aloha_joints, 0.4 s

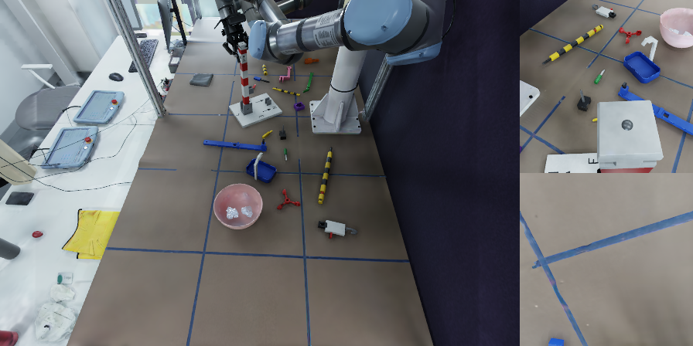R joints 65 -71 84 -97 148 39, 525 -495 105, -33 20 -92, -33 -94 -9, 87. L joints -39 -188 -40 -39 -111 -163, 499 -36 328, -31 54 -79, 87 50 0, 29. Camera 360 1117 1016, 3 -58 -82, -100 -4 -2
[-0.677, -3.277, -0.705, -0.687, -1.939, -2.851, 0.33, 1.129, -1.248, 1.472, -1.695, 2.584, 0.682, 1.00]

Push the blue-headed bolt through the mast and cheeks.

[-0.677, -3.277, -0.705, -0.687, -1.939, -2.851, 0.00, 0.972, -1.149, 1.456, -1.744, 2.652, 0.934, 0.99]
